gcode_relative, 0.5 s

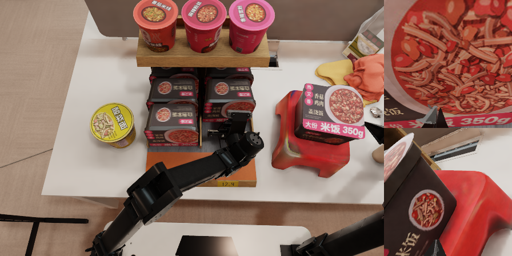R 378 -483 183, 69 64 -33, 37 -71 -60, 0. L 433 -76 91, 93 6 -36, 2 -99 -11, 0. Camera 60 46 873, 39 1 -92, 3 -100 0

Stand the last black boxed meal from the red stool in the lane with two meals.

T2 G91 G1 X-11.5 Y-44.8 Z25.2 A-11.0 B2.4 C-10.1 S0.0
